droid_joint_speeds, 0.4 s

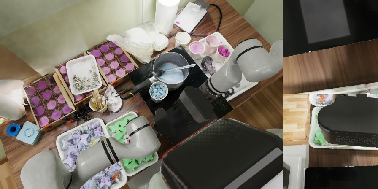R joints 24 73 -130 -128 -115 -70 156, 180 -125 131, 1 36 -93, 100 -2 0, 51. L joints -53 -114 151 94 134 84 -175, 172 42 23, 0 0 -100, -98 20 0, 30. Camera 137 67 773, 27 -17 -95, -53 -85 0

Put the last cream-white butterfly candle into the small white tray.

[0.00, 0.00, 0.00, 0.00, 0.00, 0.00, 0.00, 0.21, 0.00, 0.00, 0.00, 0.00, 0.00, 0.00, 0.00, 0.31]
